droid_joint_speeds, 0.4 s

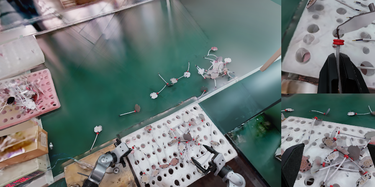R joints 22 -20 -69 -37 31 42 73, 168 -279 178, 89 36 -26, 38 -93 0, 82. L joints -55 54 -50 -3 -47 31 -36, 307 19 86, 22 -77 -60, -96 -28 2, 3. Camera 106 31 953, 51 -17 -84, -33 -95 0

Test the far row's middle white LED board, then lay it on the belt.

[0.00, 0.00, 0.00, 0.00, 0.00, 0.00, 0.00, 0.00, 0.16, -0.12, 0.08, 0.30, 0.26, -0.30, -0.26, 1.00]
